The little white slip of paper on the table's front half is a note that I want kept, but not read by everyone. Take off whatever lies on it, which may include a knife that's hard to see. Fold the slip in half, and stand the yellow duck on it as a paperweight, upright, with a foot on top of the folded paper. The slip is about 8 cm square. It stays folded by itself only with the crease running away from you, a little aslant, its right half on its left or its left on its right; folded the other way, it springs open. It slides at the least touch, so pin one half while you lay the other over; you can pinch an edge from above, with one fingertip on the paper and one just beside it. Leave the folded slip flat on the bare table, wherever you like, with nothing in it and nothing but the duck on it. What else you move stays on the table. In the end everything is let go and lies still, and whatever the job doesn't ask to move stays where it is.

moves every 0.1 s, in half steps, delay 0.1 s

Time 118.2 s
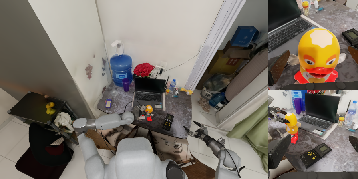C548 R605716350456530585589502545101e607732209 L536747401563555556566500425100e400705339

L510512507500500500460
L504508501500500500460e505492504
L501504498498500499460e502490501
L501504498499500502460
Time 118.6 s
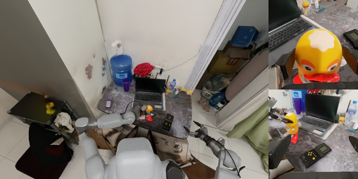C548 R605716350456530585589502545101e607732209 L538749403563554556566500425077e402705340

L501504498499500502460
L501504498499500502460
hold
hold
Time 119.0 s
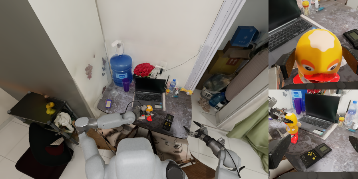C548 R605716350456530585589502545101e607732209 L538749403562555556566500425077e402704341

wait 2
R484508508498496499500 L498484499
R466516515498490499500 L496466499
R438530526498482496492e528454503 L477460510
R422540534496480495492e537440510 L460456523
R404554538491474496487 L433472532
